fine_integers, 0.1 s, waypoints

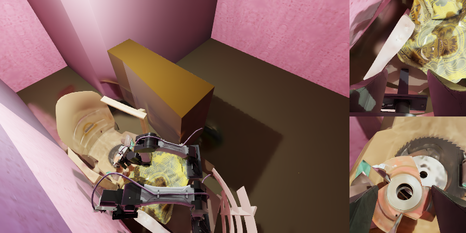R 496 -230 114, 86 -36 -35, -41 -91 -8, 76. L 325 135 443, 33 1 -95, 4 -100 0, 58. Camera 136 265 1327, -3 -58 -82, -100 5 0
49604,-23041,11374,23759,-5854,16752,7577,32458,13490,44326,-30910,-662,-5170,5815

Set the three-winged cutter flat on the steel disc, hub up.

51306,-25798,9809,23847,-5784,16744,4624,32480,13485,44350,-30948,-822,-5055,5712
